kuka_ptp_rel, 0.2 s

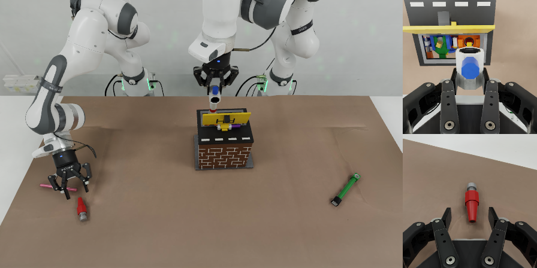R joints 23 31 -40 -117 118 132 -128, 706 -487 43, 77 36 -52, 42 -91 0, 62. L joints -54 11 12 -79 -3 90 -41, 468 7 334, -3 -1 -100, 4 -100 1, 37. Camera 1058 -40 876, -60 1 -80, 0 100 1

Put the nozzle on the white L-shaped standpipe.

R: PTP_REL {A1 -0.09, A2 -0.02, A3 0.04, A4 -0.19, A5 0.36, A6 -0.31, A7 -0.37}
R: GRIP(62.4)
L: GRIP(0.2)
